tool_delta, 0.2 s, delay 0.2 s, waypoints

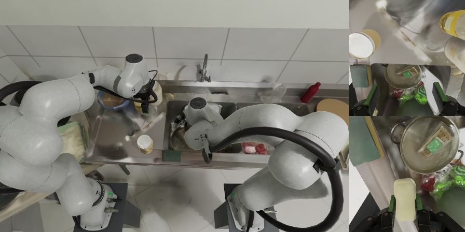R 91 1009 475, 2 100 -1, 32 0 95, 35. L -163 890 616, 2 100 0, -2 0 100, 90. Camera 1129, -2 85 53, 100 2 0

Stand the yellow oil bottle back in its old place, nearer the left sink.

R549455510501502495465 L536552465500502501501
